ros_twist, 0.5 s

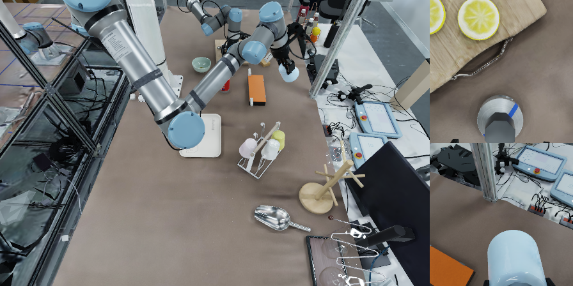R 682 -266 385, 41 25 -87, 48 -88 -2, 61. L 448 190 94, -2 -6 -100, 86 -50 1, 87. Camera 413 -1138 1000, -3 58 -81, 100 6 0

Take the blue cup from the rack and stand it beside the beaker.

right_twist: {linear: {x: -0.036, y: 0.192, z: -0.082}, angular: {x: 0.21, y: -0.38, z: 0.38}}
right_gripper: {position: 0.021}
left_twist: {linear: {x: 0.000, y: 0.000, z: 0.000}, angular: {x: 0.00, y: 0.00, z: 0.00}}
left_gripper: {position: 0.088}
